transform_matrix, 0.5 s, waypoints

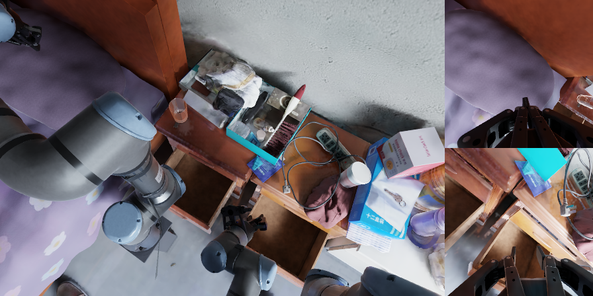R 256 -19 7, 63 -15 -76, 45 -73 52, 42. L 272 806 362, 20 11 -97, 58 -81 3, 0. Camera 65 1 1072, 31 20 -93, 54 -84 0
right matrix: 0.633 0.453 0.627 0.256 0.670 -0.727 -0.152 -0.019 0.387 0.516 -0.764 0.007; gripper: 0.042
left matrix: 0.788 0.584 0.197 0.272 0.575 -0.811 0.105 0.806 0.221 0.031 -0.975 0.362; gripper: 0.000

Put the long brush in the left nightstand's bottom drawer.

right matrix: 0.730 0.210 0.651 0.405 0.308 -0.951 -0.039 0.094 0.610 0.228 -0.758 0.078
left matrix: 0.787 0.584 0.197 0.272 0.575 -0.811 0.105 0.806 0.221 0.031 -0.975 0.362
